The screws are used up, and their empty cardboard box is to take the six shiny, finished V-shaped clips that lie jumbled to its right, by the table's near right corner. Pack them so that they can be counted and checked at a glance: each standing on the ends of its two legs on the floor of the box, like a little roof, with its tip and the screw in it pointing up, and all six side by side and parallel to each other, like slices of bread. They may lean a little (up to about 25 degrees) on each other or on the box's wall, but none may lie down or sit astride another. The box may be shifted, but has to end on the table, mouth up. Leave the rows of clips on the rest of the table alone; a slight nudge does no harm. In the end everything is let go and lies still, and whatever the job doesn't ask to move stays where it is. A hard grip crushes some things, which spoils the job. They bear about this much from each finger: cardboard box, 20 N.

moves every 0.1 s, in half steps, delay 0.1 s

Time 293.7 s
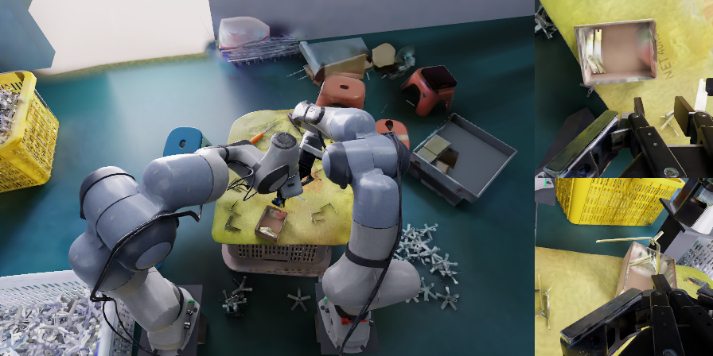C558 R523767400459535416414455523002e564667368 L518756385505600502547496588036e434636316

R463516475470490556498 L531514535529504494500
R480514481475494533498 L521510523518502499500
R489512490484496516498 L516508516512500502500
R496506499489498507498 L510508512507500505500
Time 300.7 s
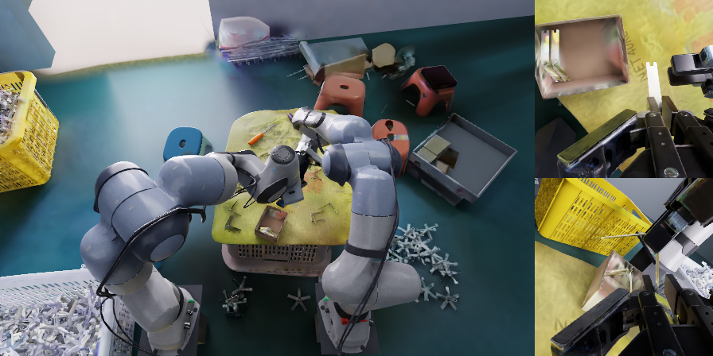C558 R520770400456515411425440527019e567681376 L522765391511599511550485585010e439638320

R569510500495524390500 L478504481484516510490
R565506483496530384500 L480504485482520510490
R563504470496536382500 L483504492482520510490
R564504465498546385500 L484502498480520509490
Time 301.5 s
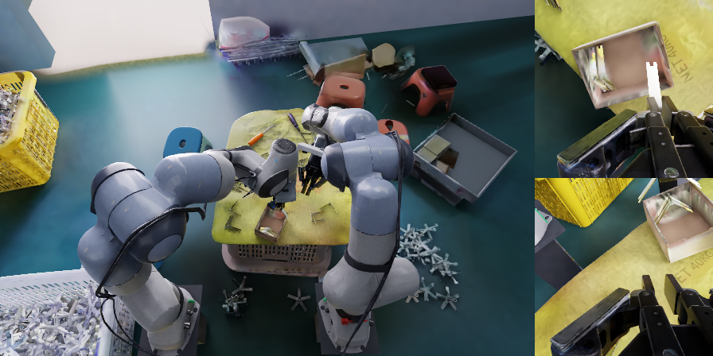C558 R540774402464558427428533562019e562658361 L514766383500600493566505575010e438638320

R564506465506576402500 L495518507479520507490
R564506465509582408495 L499522510477520507490
R563504467510586413495 L499524510477520507490
R563504467513590419495 L498526512475520505490
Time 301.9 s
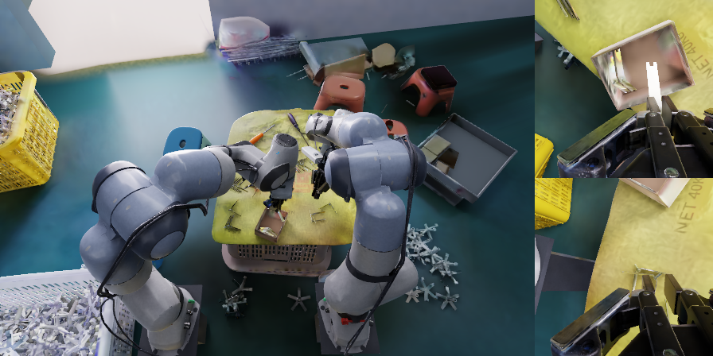C558 R550777400472577443479554582016e562647348 L510765380494598484573516566010e438638321

R563502469517594424500 L500526512475518505490
R563502470520600432500 L498528512475518505490
R561500470523602437500 L498528512475518505490
R561500470526606443500 L499532510475518505490
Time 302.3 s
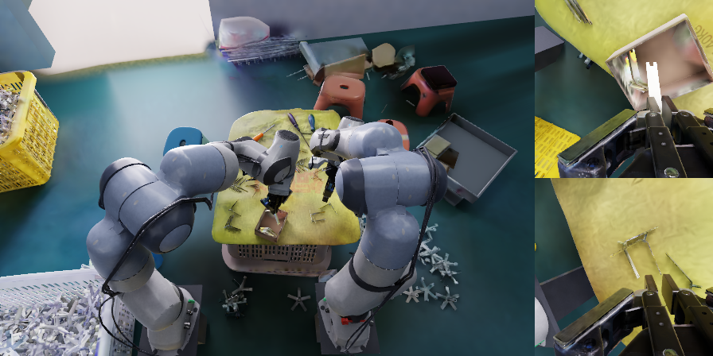C558 R561779398482591461539543582014e565640335 L507766378488596474579525556010e441640325

R559502472529608450500 L499534510473518502490
R550514475530598462500 L504540515480512501490
R542528478529586470500 L509546520486506500490
R529540484519558482500 L513546520492502499490
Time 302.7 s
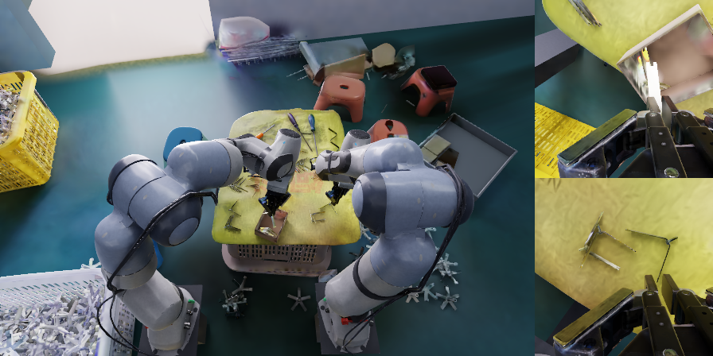C558 R570782395493598482583516554014e570635323 L504768377483592465583532545010e443642329

R518548488509534491500 L514542518494500499490
R513534496503518494500 L515532520
R511522506501512496500 L515526522
R509512509498512498500 L515522524
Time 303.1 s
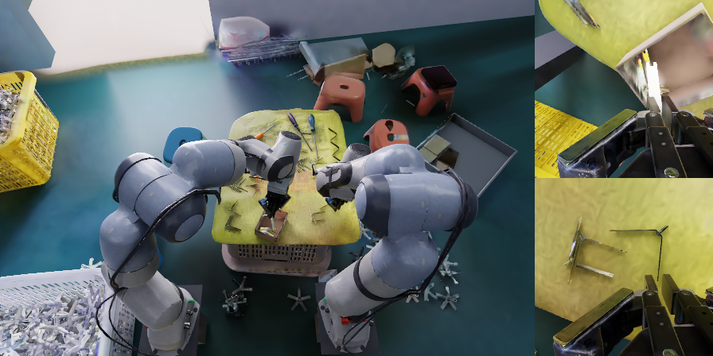C558 R571787392495599489591509541014e571635321 L504771376482591464584534543010e445644331

R507508509498510498500 L515520522
R507504511498510500500 L513520522
R505504511498510500500 L513522522
R507504511498508498500 L511520520
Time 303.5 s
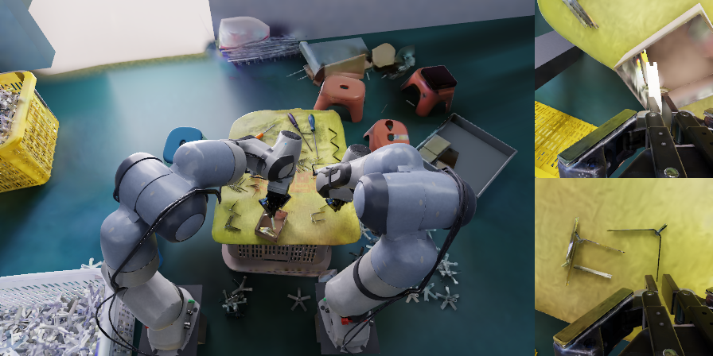C558 R572788392496599489591508540014e570635323 L505772377482591463584534543010e445644332

R507504509498506498500 L510518516
R505504507 L509512509
R501502504 L506504503
hold
